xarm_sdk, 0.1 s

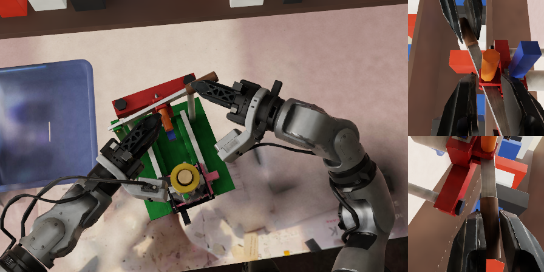R 368 4 250, 51 83 -24, -10 33 94, 16. L 328 75 226, 71 -71 2, 1 -2 -100, 22. Camera 107 22 899, 27 -3 -96, -9 -100 0
right.set_servo_cartesian([367.8, 3.9, 250.0, 104.3, 14.8, 152.1])
right.set_gripper_position(168)
left.set_servo_cartesian([327.6, 75.1, 226.1, -88.6, -0.6, -134.9])
left.set_gripper_position(234)

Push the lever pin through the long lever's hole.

right.set_servo_cartesian([367.9, 3.8, 250.0, 104.3, 14.8, 152.1])
right.set_gripper_position(0)
left.set_servo_cartesian([316.6, 85.4, 230.2, -88.6, -0.9, -135.4])
left.set_gripper_position(221)
